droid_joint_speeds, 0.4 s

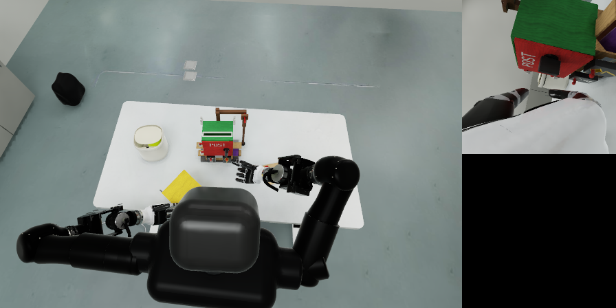R joints 118 -21 -55 106 90 8 2, 403 -30 117, 55 84 1, 19 -11 -98, 25, tips -25 134 201, -32 176 214, -39 127 163, -60 130 156, -82 134 150. L joints -2 70 -33 -117 -15 0 7, 239 179 46, 48 -87 12, 27 2 -96, 4, tips 28 121 188, 30 163 197, 37 127 148, 58 132 141, 79 136 135. Camera -81 -48 1099, 47 2 -88, 4 -100 -1

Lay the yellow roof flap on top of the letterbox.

[0.10, 0.02, -0.10, -0.07, -0.28, 0.02, -0.11, 0.75, 0.000, 0.000, 0.000, 0.000, 0.000, 0.000, 0.000, 0.000, 0.000, 0.000, 0.000, 0.000, 0.000, 0.000, 0.000, -0.23, -0.13, -0.04, 0.06, 0.20, 0.07, 0.19, 1.00, 0.000, 0.000, 0.000, 0.000, 0.000, 0.000, 0.000, 0.000, 0.000, 0.000, 0.000, 0.000, 0.000, 0.000, 0.000]
